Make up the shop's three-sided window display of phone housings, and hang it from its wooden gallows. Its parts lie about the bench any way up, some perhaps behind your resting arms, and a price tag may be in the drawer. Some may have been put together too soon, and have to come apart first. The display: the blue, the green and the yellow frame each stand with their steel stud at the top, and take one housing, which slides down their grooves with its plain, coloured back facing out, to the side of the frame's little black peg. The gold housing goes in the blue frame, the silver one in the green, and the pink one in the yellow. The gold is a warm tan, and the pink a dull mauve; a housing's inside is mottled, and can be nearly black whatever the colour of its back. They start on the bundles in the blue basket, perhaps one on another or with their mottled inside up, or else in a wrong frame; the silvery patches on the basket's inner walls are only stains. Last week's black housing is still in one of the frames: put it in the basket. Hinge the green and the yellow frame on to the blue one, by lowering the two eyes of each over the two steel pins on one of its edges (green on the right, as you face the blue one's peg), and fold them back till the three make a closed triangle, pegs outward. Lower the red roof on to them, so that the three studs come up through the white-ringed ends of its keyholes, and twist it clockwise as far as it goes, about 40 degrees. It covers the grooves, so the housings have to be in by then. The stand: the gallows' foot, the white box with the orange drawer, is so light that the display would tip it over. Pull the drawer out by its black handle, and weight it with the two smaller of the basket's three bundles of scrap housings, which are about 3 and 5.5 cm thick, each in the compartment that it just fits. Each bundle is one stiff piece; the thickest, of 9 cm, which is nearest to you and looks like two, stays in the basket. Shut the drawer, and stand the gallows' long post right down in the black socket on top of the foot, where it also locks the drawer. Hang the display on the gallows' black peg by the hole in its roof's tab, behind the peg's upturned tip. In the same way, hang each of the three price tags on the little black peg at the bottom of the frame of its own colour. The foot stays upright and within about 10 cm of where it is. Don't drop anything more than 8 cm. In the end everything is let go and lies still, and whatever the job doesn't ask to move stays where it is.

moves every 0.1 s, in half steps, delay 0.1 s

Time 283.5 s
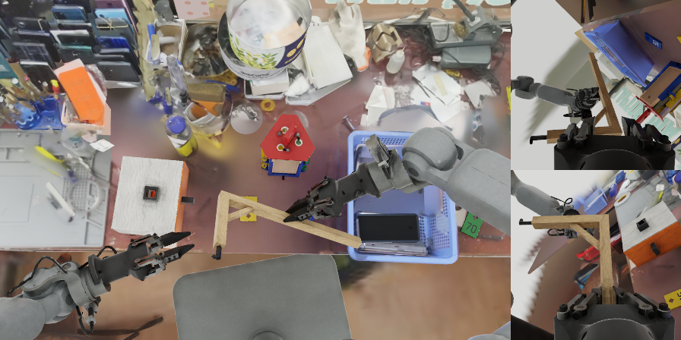C576 R513749287415539465500566575018e638676256 L469744276594502535472565571041e373665212

R449490489499488508490 L496500499e497516477
R437490488497486510490 L496504501
R427488485496484512490 L498504500
R447490487499488508490 L498504498
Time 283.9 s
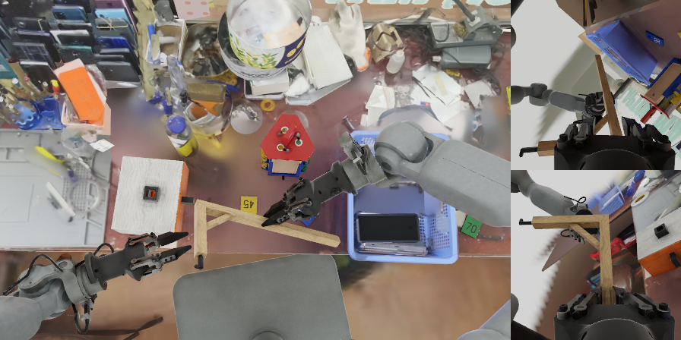C576 R502748284416533457489567573018e632681265 L468743275594501533473562574041e372667209

R457492492499490506490 L500504498
R461492493499490506490 Le498512484
R461492493499490506490 Le498514482
R467492494499492506490
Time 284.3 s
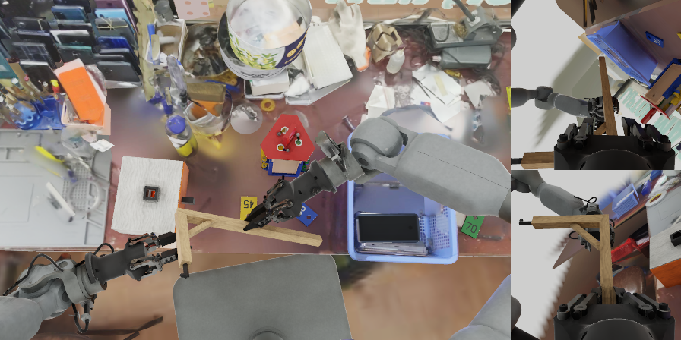C576 R493747282418529451481568571018e625685271 L469743275594502533473562574041e372668208

R474494497499494506490
R480494497 L498504498
R484496498500496502490e486496516 L498504498
R486494498e486494514
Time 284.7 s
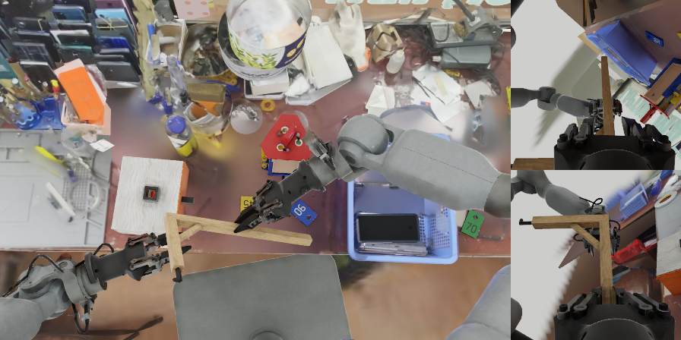C576 R489746281419527448477568570018e621687275 L468743275594501533473562574041e372669207

R486494498500496502490 Le500510488
R488494498 Le498510486
R488496498
R490496501502498502490
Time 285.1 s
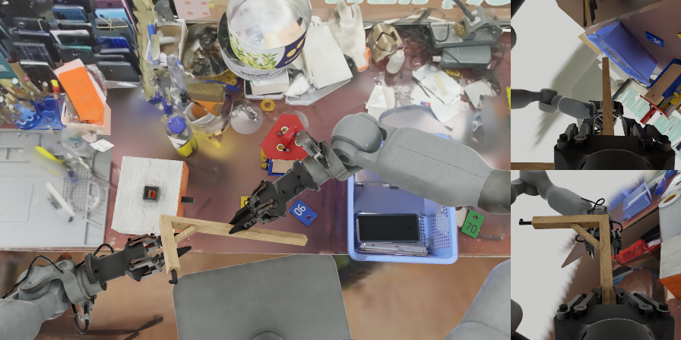C576 R486746281420526446475568569018e619687277 L468744275594501533473562574041e372669205

R494496501
R496496499
R498496500
hold
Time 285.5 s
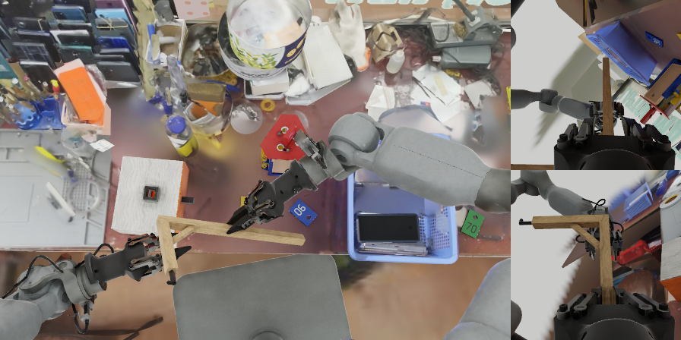C576 R485746281420526446474567569018e618687277 L468744275594502533473562574041e372670205

hold
L523496511
L540494519500498498500
L548486516
L537490513
L529490512e502514502
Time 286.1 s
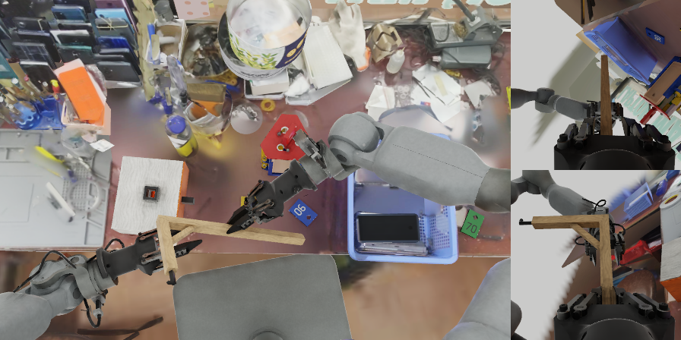C576 R485746281420526446474567569018e618687277 L474743279594502534472562573041e372671209

L525494509e502516498
L522496505
L518498502
L518496502
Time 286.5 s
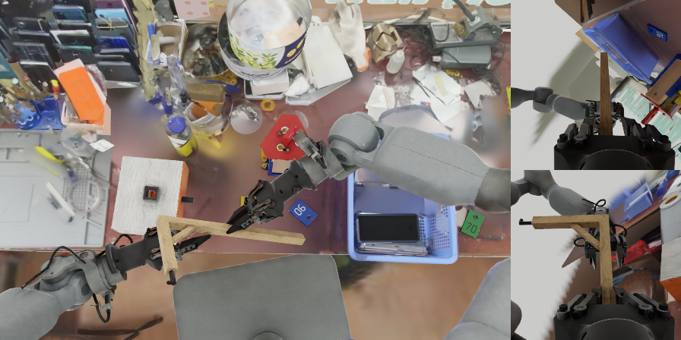C576 R485745281420526446474567570018e618687277 L478743281594501534472562573041e373673210

L516496504
L516496502
L516496502e500512498
L514496502e501512494
